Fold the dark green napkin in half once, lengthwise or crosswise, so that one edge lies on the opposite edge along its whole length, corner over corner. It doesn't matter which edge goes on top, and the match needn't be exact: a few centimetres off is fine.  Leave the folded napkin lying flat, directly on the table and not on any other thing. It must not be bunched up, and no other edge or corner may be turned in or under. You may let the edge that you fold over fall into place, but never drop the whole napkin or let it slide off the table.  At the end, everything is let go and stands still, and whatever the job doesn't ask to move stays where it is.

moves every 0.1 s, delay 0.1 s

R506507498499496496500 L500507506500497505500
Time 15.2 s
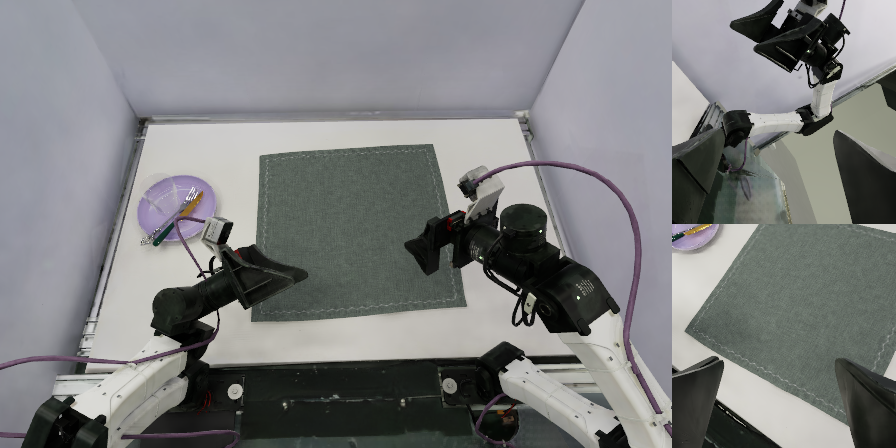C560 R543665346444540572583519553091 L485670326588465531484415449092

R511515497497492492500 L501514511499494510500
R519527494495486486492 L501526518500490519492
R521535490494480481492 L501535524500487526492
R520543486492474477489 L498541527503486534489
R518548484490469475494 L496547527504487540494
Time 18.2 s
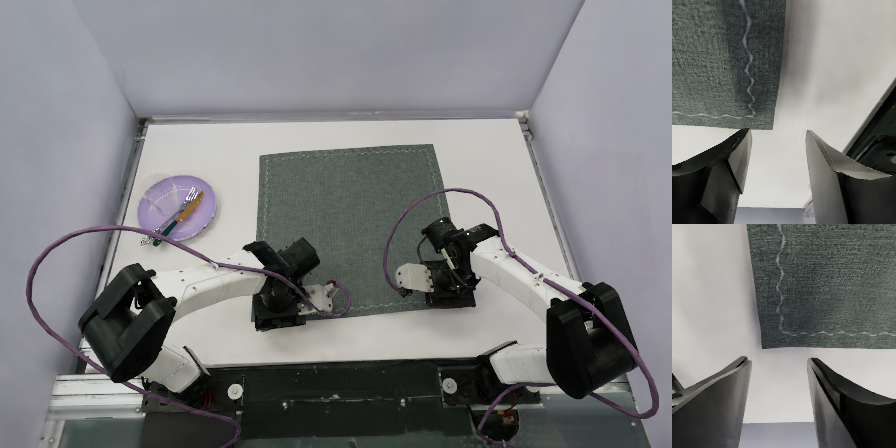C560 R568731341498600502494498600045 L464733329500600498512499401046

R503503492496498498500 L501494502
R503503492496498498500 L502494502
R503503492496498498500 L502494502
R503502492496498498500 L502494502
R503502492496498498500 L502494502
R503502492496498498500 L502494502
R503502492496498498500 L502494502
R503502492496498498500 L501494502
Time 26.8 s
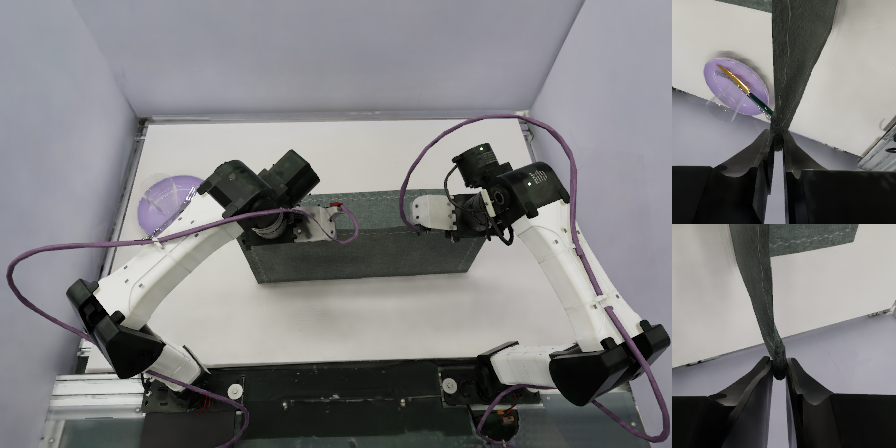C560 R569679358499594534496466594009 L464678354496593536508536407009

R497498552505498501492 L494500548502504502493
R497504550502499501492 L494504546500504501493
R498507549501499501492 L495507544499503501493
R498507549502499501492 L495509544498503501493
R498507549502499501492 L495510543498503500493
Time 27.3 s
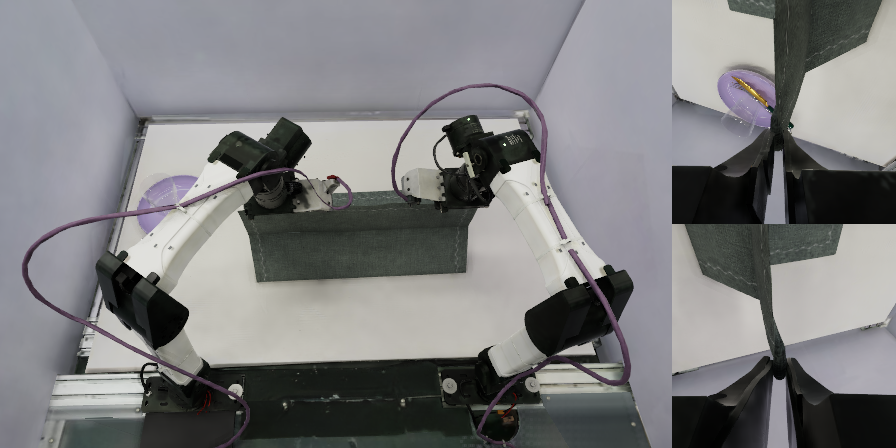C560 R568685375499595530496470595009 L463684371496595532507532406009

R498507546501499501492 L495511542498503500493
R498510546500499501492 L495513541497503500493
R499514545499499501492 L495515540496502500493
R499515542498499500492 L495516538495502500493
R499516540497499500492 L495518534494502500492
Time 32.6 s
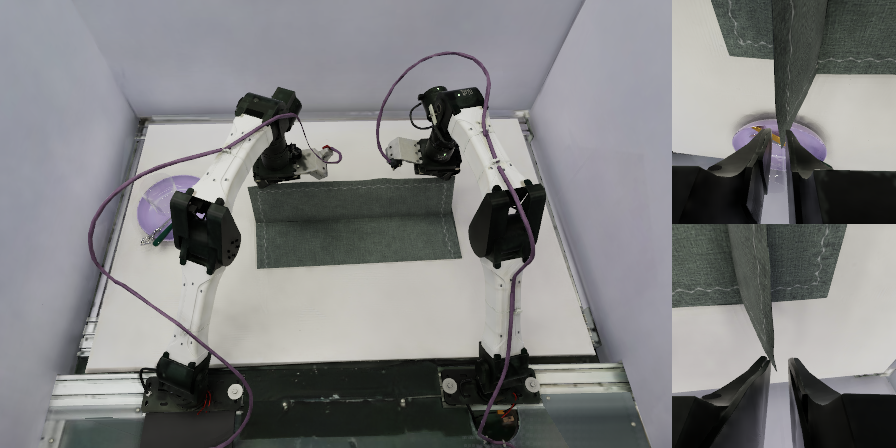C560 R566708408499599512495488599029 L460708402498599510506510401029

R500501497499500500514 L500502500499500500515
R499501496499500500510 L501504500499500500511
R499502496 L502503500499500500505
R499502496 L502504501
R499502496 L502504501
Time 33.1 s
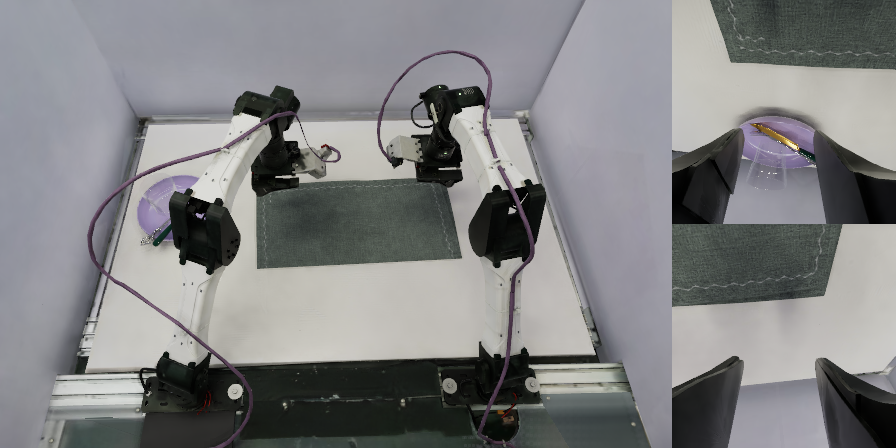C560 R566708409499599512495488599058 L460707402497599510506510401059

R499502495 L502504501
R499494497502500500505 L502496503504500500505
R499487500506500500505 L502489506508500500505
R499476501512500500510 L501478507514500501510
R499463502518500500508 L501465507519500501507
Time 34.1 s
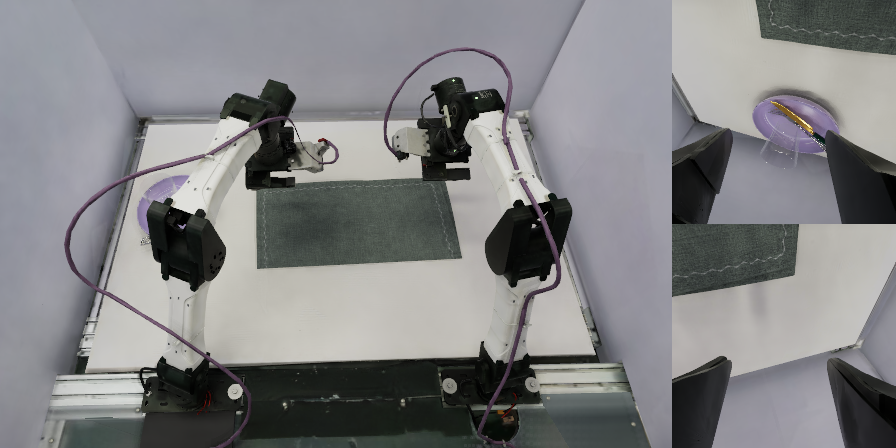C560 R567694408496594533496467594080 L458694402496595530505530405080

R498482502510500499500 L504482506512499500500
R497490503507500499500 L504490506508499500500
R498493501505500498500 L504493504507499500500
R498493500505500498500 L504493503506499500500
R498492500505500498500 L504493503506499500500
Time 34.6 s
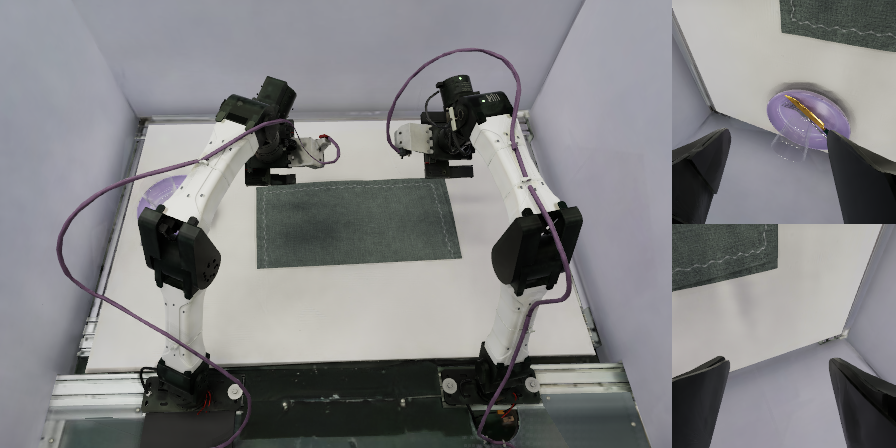C560 R567690409496592540496460592081 L459690402496593537504538407081

R497492499504500499500 L504491503506499499500
R497491499504500499500 L504491502506499499500
R497491499504500499500 L505491502506499499500
R497491499504500499500 L504491502506499499500
R497491499504500498500 L504491502506499499500
R498490499504500498500 L504491502506499499500
R498491499504500498500 L504491502506499499500
R497491499504500499500 L504491502506499499500
R497491499504500499500 L504490502505499499500
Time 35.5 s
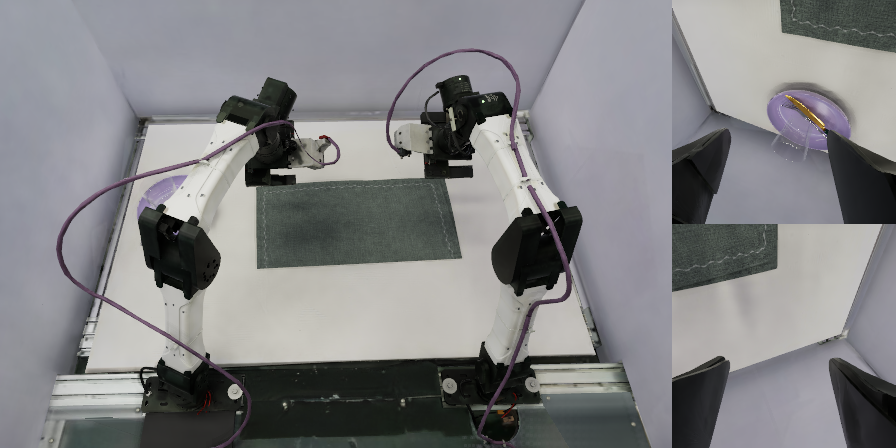C560 R567690409496592540496460592081 L459691403495592538504538408081

R497491499504500499500 L504490501505499499500
R497491499504500499500 L502493501503499499500
R497491499504500499500 L501496501
R498491499504500499500 L500498501
R498491499504500499500
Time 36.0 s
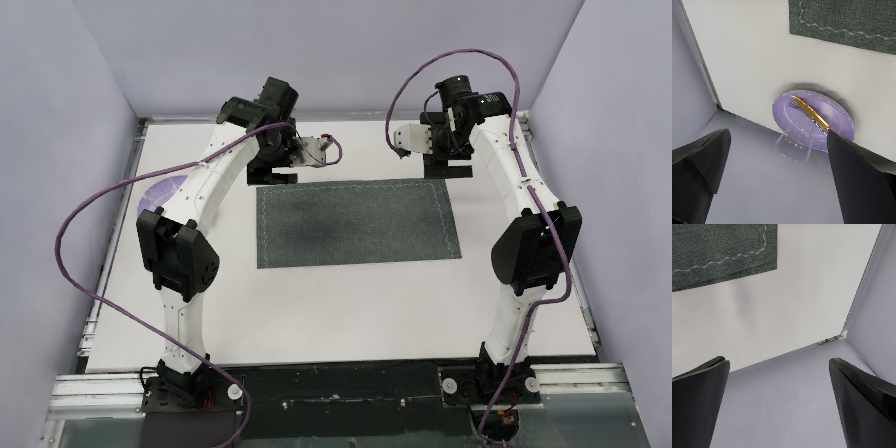C560 R567690409496592540496460592081 L460689403496591541504542409081

R499491499504500499500
R498491498504500499500
R498491498504500499500
R498492498504500499500
R498491498504500499500
R498491498504500500500
R498491498504500500500
R498491498504500500500
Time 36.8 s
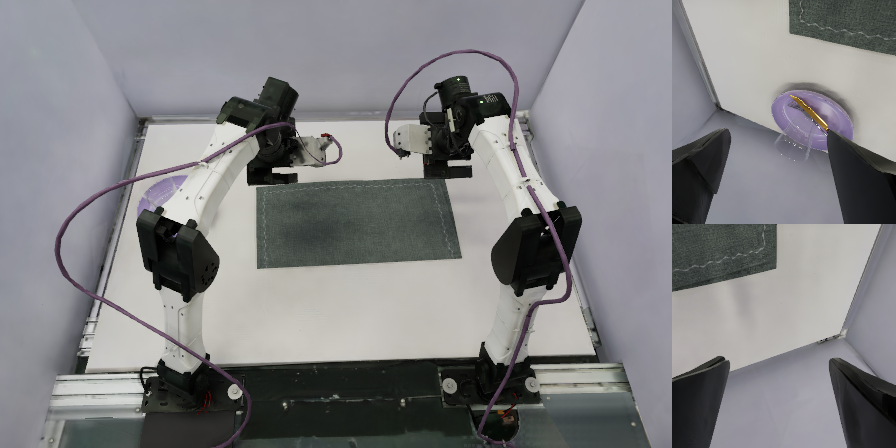C560 R567690409497592540496460591081 L460689403495591542505542409081

R499491498504500499500
R499491499504500499500
R499491498503500499500
R499491498503500500500
R498491498503500500500
R499491498503500499500
R499491498503500499500
R499491498503500499500
R499491498503500499500
R499491498503500499500
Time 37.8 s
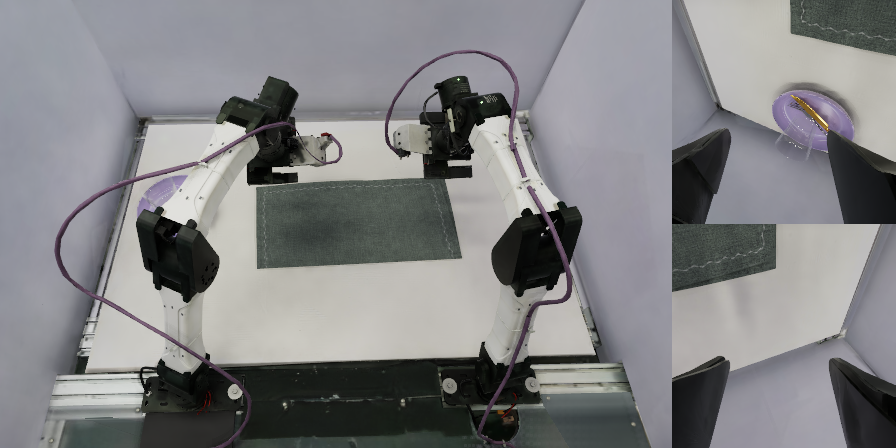C560 R567690409497591540496459591081 L460688403496591542505542409081

done
